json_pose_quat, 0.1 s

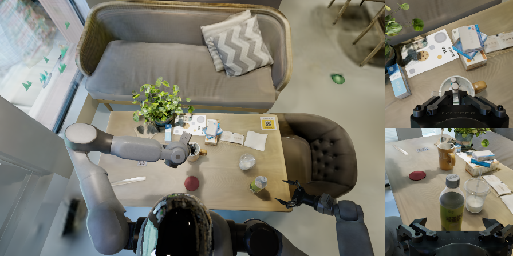R 220 -442 184, 41 70 -58, 87 -50 1, 99. L 435 10 216, 47 -16 -87, -41 -91 -5, 10. Camera 12 -33 1296, 44 3 -90, 3 -100 -2
{"right": {"position": [0.220, -0.442, 0.184], "rotation": [0.226, -0.768, -0.446, -0.400], "gripper": 0.099}, "left": {"position": [0.435, 0.010, 0.216], "rotation": [0.029, 0.944, -0.210, 0.254], "gripper": 0.010}}

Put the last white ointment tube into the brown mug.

{"right": {"gripper": 0.100}, "left": {"position": [0.438, 0.004, 0.216], "rotation": [0.037, 0.950, -0.187, 0.248], "gripper": 0.000}}
